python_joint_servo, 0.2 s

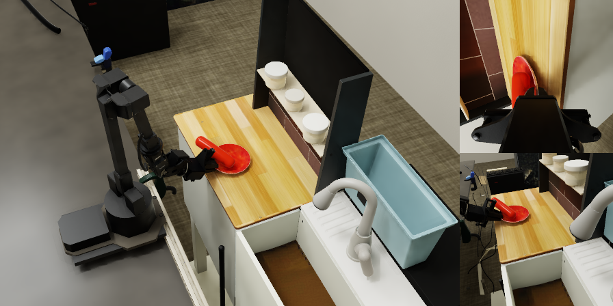R joints 17 -1 81 0 -48 102, 218 61 22, 82 19 -54, -55 3 -83, 5. Camera -106 -815 1030, 27 64 -72, 92 -39 0
arm.servo_j([0.294, -0.018, 1.420, -0.003, -0.844, 1.773])
arm.gripper.move(0.005)

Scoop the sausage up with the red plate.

arm.servo_j([0.303, -0.188, 1.378, -0.011, -0.597, 1.922])
arm.gripper.move(0.000)
